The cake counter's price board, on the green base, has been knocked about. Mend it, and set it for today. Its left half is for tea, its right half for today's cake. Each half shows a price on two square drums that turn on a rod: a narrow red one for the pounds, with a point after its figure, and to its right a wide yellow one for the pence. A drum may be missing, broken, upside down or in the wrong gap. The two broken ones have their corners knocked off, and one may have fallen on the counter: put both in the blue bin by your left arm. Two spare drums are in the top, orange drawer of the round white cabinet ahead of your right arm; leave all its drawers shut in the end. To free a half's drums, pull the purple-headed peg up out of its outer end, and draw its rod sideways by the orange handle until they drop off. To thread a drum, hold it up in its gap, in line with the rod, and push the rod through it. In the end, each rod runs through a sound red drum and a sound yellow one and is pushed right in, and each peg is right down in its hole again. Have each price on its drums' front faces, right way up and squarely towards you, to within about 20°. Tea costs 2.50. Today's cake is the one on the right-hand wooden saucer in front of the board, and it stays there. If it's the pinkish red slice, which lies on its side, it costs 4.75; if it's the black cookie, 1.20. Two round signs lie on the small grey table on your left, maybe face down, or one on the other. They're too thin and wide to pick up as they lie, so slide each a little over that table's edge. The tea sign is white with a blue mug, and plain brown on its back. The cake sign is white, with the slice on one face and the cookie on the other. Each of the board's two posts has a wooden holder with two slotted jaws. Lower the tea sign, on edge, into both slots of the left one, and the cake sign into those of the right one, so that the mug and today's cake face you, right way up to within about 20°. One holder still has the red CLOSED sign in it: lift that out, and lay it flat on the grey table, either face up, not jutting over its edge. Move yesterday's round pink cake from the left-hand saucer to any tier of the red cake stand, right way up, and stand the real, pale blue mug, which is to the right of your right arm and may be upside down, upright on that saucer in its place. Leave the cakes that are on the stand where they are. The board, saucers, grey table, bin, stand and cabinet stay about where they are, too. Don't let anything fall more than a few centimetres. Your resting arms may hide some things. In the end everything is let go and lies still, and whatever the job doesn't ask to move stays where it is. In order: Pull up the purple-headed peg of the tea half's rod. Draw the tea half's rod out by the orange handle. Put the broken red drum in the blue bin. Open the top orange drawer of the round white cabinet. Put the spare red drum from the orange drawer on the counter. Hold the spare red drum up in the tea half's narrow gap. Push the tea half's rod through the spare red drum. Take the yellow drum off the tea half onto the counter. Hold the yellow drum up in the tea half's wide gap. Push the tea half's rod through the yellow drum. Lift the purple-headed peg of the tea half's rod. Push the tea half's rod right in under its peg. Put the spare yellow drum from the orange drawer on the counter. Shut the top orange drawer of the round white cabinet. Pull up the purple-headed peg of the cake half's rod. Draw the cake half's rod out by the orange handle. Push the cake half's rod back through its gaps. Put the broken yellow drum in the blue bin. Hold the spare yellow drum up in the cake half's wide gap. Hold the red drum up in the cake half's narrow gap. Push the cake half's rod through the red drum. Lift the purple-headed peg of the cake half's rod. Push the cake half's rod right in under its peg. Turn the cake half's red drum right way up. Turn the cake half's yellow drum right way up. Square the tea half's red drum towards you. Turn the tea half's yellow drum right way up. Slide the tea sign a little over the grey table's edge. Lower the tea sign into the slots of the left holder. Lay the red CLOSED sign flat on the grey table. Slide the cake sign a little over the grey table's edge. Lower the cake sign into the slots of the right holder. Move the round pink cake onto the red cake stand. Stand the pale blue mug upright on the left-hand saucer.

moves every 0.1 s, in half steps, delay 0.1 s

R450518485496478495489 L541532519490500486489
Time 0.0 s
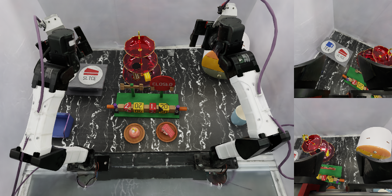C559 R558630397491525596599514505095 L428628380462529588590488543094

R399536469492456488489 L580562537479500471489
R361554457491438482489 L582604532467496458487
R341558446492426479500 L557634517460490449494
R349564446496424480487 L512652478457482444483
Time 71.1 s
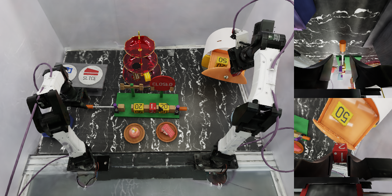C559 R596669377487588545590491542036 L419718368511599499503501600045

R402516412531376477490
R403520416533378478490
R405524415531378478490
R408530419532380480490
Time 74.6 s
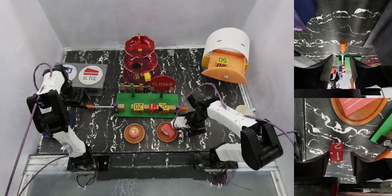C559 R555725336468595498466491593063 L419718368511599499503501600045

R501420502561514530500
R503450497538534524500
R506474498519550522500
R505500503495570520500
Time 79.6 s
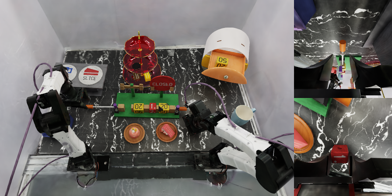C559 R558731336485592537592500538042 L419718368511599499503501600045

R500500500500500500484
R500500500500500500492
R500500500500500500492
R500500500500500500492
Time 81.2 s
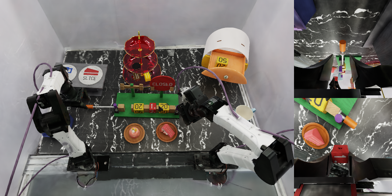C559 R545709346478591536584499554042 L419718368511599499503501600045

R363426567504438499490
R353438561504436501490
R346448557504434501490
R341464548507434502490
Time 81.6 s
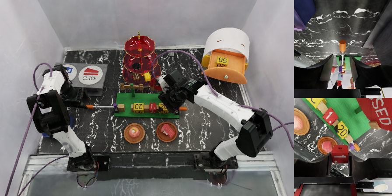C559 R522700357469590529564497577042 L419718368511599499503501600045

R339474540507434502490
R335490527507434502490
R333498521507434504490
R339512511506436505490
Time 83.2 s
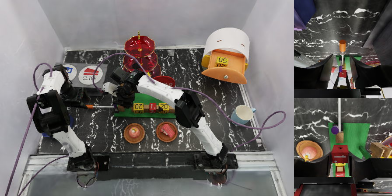C559 R471714366458591506504495600042 L419718368511599499503501600044

R493486496
R495488497
R497494497
hold
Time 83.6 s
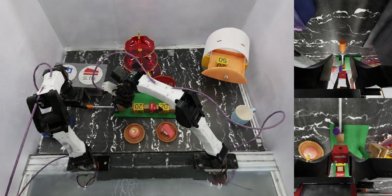C559 R470713366457590505504496600042 L419718368511599499503501600044

hold
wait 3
R503506503499500498490
R506512505499502496490
R507514504
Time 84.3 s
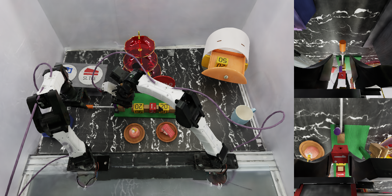C559 R470712365457590505503496600042 L419718368511599499503501600044

R507516504
R507516504
R507516504
R507516504
R507516504
R507516504
R507516502
R504516501
R504514501
R502510501
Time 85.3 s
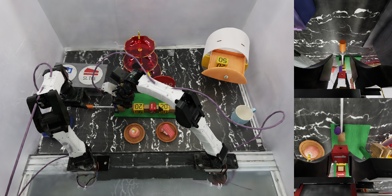C559 R471713365458591504503497600042 L419718368511599499503501600044

R501504502
hold
R499498504
R499498504
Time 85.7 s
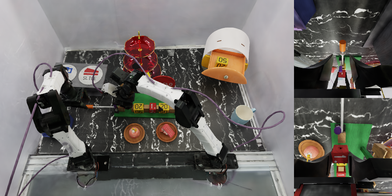C559 R471714365459591504503497600042 L419718368511599499503501600044

R499498502
hold
hold
hold
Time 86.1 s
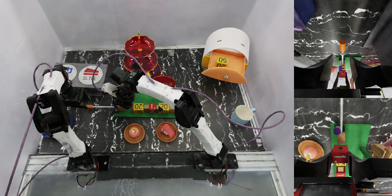C559 R471714365458591505503496600042 L419718368511599499503501600044

hold
R502500501
R503502503
R503508503498500499490
R503514503
R501514504497500497490
R501518504
R501520504497500497490
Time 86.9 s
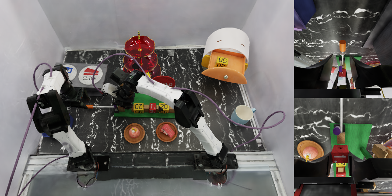C559 R471717365460591504503497600042 L419718368511599499503501600044

R501512504
R499508504499500498490
R499512504
R499512504498500499490
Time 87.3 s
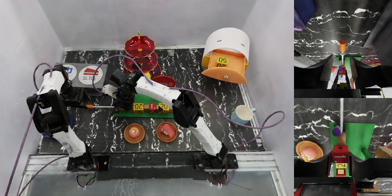C559 R471719365461592503503498600042 L419718368511599499503501600044

R499514504497500497490
R499514504
R499510504
R497504505
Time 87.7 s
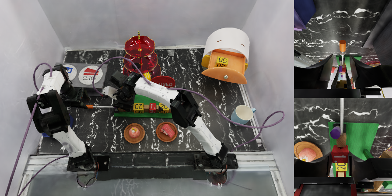C559 R471723365463593502503500600042 L419718368511599499503501600044

R497502505500500500490
R497502505
R497508505499500498490
R497512505
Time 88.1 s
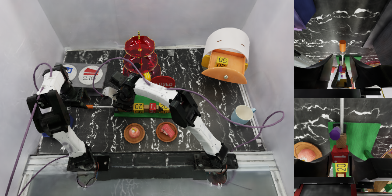C559 R471724365464593501503500600042 L419718368511599499503501600044

R497508505499500498490
R497500505
R497496505
R497492505
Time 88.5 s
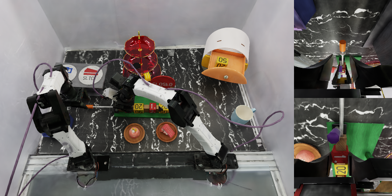C559 R471727365465594501503501600042 L419718368511599499503501600044

R497488505
R497486505
R499488504
R499492502
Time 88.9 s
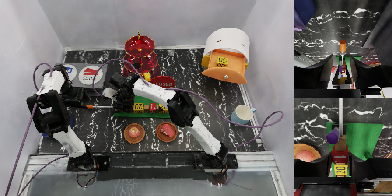C559 R471726366465594501504500600042 L419718368511599499503501600044

R499496502
hold
hold
hold
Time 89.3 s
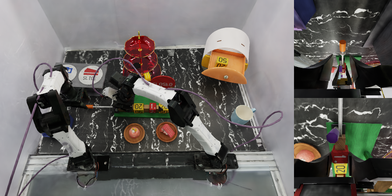C559 R471725366465594501504500600042 L419718368511599499503501600044

hold
L502516499
L504528499
L504538499
L505536494
L503534497
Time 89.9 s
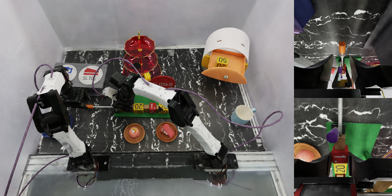C559 R471725366465594501503500600042 L418720368510599500503500600044

L504532499
L505534496
L507534494
L507532494
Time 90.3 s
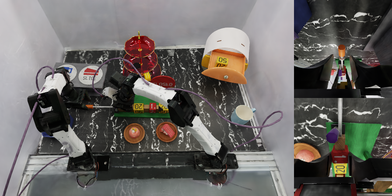C559 R471725366465594501503500600042 L419723368510599500503500600044

L505532494
L503528495
L505524494
L505518494
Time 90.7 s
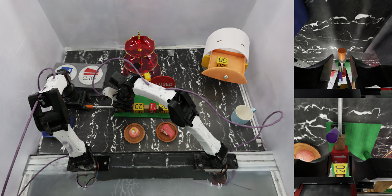C559 R471725366465594501503500600042 L419726369510599500503499600044

L504516493
L504514493
L505514490
L504512493
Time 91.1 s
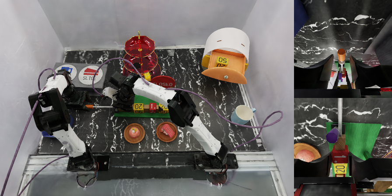C559 R471725366465594501503500600042 L419727368510599500503500600044

L503508495
hold
hold
hold
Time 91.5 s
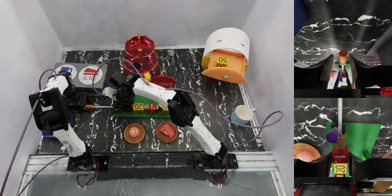C559 R471725366465594501503500600042 L419728368510599499503501600044

L500500500500500500492
L500500500500502500492
L500500500500502500484
L500500500500502500484
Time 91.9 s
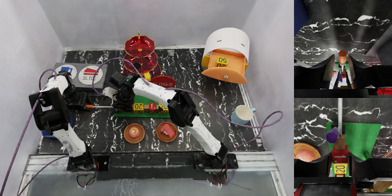C559 R471725366465594501503500600042 L419728368510599499503501600035

L500500500500502500484
L500500500500502500484
L500500500500502500487
L500500500500500500487
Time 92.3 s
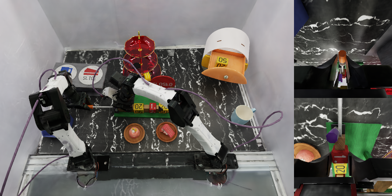C559 R471725366465594501503500600042 L419728368510599499503501600020

L500500500500500500492
L500498500500500500492
L500500500500500500492
hold
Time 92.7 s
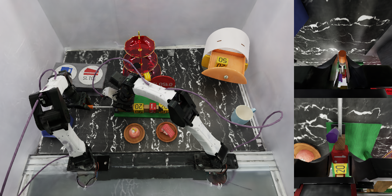C559 R471725366465594501503500600042 L419728368510599499503501600020

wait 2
L502494499
L502488499
L502484499
L502484499
L502484499
L502484499
L502484499
L502486499
L502488499
L500490500
L501492502
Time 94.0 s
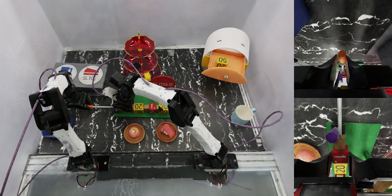C559 R471725366465594501503500600042 L419727367510599498503502600020

L501492502
L501494502
L501494502
L501494504
L501496504
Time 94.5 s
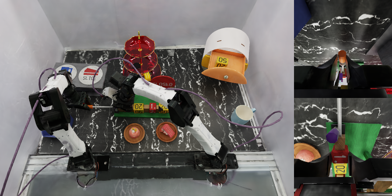C559 R471725366465594501503500600042 L419726367510599498503502600020

L501498504
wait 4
L507500502
L513500502
L515500502500502500490
L519500501
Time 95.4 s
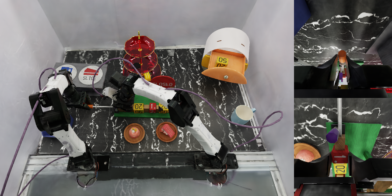C559 R471725366465594501503500600042 L420726368509600498504501600019

L518502499
L516504497
L518504497
L520506496
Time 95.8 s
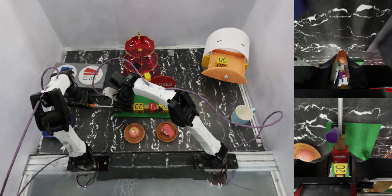C559 R471725366465594501503500600042 L422725368509600499505501600019

L522506496
L523508493
L523508493497496497490
L524510491497496497490
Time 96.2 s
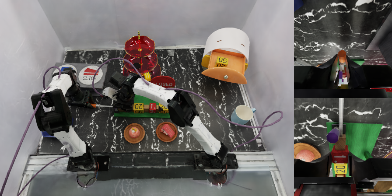C559 R471725366465594500503501600042 L424725368508600499506501600019

L527510492495496497490
L529512492494496495490
L527512492494496495490
L527512492496496495490
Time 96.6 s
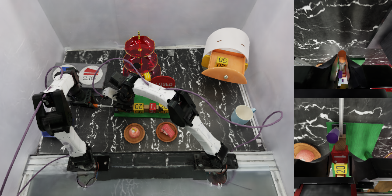C559 R471726366465594500503501600042 L426724368508600498506501600019

L531512493496496495490
L533512492496496495490
L500500500500500500490
hold
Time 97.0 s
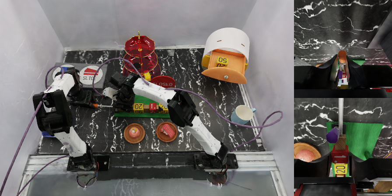C559 R471726366465594500503501600042 L426724368506600498505502600019

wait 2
R500498500 L500504500
R499498498 L499508498500498494490
L498512499500498492490
L497514497501496489490
L497514497501496489490
L498514499502496491490
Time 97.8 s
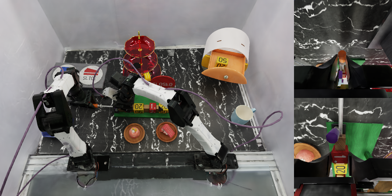C559 R471726366465594500503501600042 L426724368507600498504502600020

L498514501502498493490
L499514502
L498514501
L498514501
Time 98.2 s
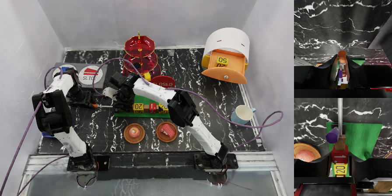C559 R471726366465594500503501600042 L426725368508600498504502600020

L499512502
L499508502
L499506502
L500506500
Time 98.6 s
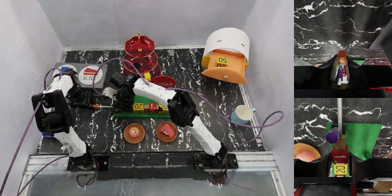C559 R471726366464593501504501600042 L426725367511599499504501600020

L500504500
L500504500
L499504498
L499504498
L499504498
L499504498
L499504498
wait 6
L506502498499502502490
L512502499
L512502499
L516502499
L520502498
L522502498
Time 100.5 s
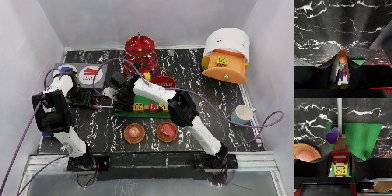C559 R471725366465594501504500600042 L427726367511599499504501600019

L522500498
L522500498499500502490
L520498496
L516498497
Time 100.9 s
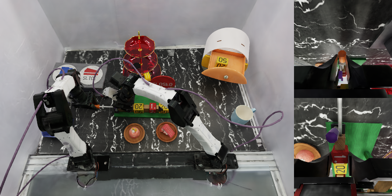C559 R471725366465594501504500600042 L429726367511599498504501600019

L510498497
L508496498
L508496498
L508496498
L506496498
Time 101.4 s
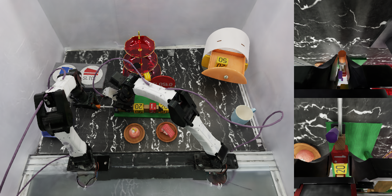C559 R471725366465594501504500600042 L430726367511599498504502600019

L504496499
L500496500
L498496501
L496496501
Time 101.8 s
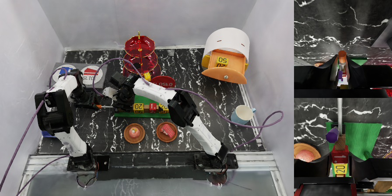C559 R471725366465594501504500600042 L431727367511599498504502600019

L496496501
L496496501
L496496501
L496496501
L496498501
L496498501
L498498501
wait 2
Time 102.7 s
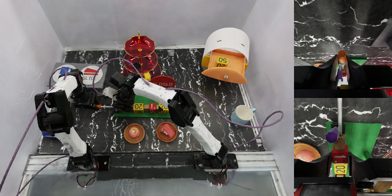C559 R471725366465594501504500600042 L431726367510599498504501600019

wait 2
R500502500498500501520 L500498500500502500518
R500502500498500501520 L500498500500502500518
R500502500498500501516 L500498500500502500515
hold
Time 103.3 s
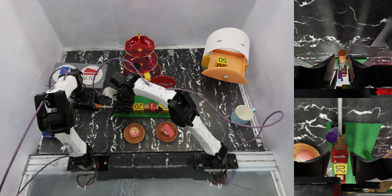C559 R471725366465594501504500600061 L431726367510599499504501600036

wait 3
R499478498501500504500
R498456499504500507500
R498428499508500512500 L484502501
R498398499511500518500 L465502502
R499402498511500518500 L465502502
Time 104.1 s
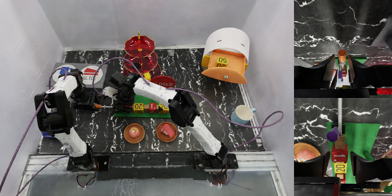C559 R471721366462592503504498600061 L430726367510599499505500600036

R520404496505500511500 L461514503496500499500
R542420494498500501500 L466528499493502498500
R544448494494500495500 L475532499493502498500
R560474499494502493506 L473542500493502496500
